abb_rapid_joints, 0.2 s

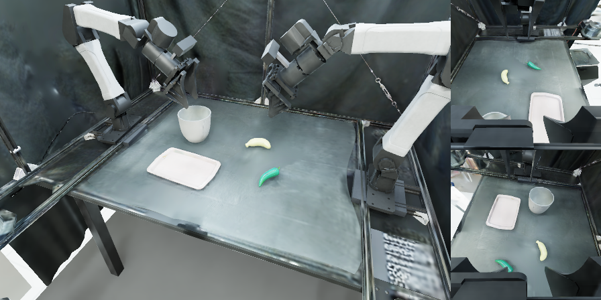R joints 2 78 72 -42 -1 -9, 18 -125 221, 1 67 -74, 99 9 9, 73. L joints -12 70 62 -34 -7 -5, -23 138 218, 4 -76 -65, -100 -4 -2, 66. Camera -709 -248 599, 75 29 -60, 36 -93 0
T_ROB_R: MoveAbsJ [1.7,78.0,72.4,-42.2,-0.9,-8.9], vmax, fine, tool0;
T_ROB_R: g_MoveTo 72.9;
T_ROB_L: MoveAbsJ [-11.7,69.9,62.2,-33.6,-7.3,-5.4], vmax, fine, tool0;
T_ROB_L: g_MoveTo 66.4;

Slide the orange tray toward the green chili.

T_ROB_R: MoveAbsJ [4.8,84.3,73.5,-48.1,-2.7,-19.5], vmax, fine, tool0;
T_ROB_L: MoveAbsJ [-18.3,73.2,58.4,-30.3,-12.9,-11.9], vmax, fine, tool0;
T_ROB_L: g_MoveTo 61.2;
